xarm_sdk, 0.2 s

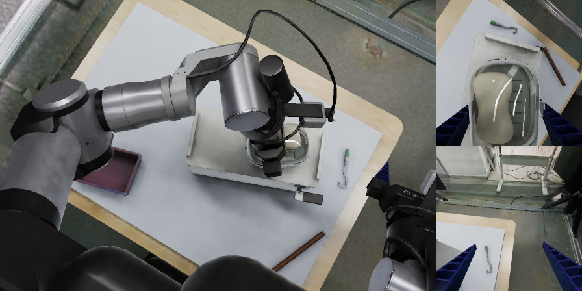R 445 -221 227, 81 13 -58, 15 -99 0, 103. L 366 32 198, 4 -38 -92, -82 -54 19, 95. Camera 149 44 1125, 17 10 -98, 50 -86 0
right.set_servo_cartesian([444.5, -221.2, 226.8, -180.0, -54.7, 8.9])
right.set_gripper_position(850)
left.set_servo_cartesian([366.1, 32.1, 197.6, 168.3, -19.4, -52.3])
left.set_gripper_position(783)

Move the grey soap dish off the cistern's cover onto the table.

left.set_servo_cartesian([366.2, 32.0, 197.6, 168.3, -19.4, -52.4])
left.set_gripper_position(706)
